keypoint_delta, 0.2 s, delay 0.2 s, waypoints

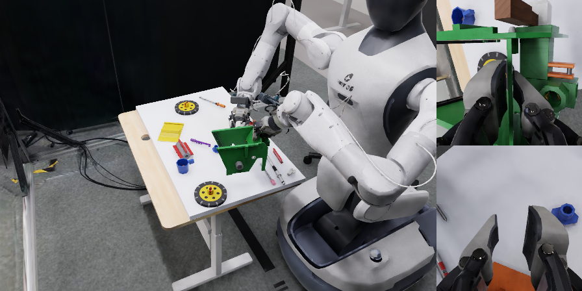R 74 871 1168, -28 39 -88, -93 12 35, 24. L 132 753 986, -50 76 41, 86 49 15, 4. Camera 971, 0 63 78, 100 0 0

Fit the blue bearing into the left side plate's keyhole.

R480482479496555529488556548 L500499501497498501505502503
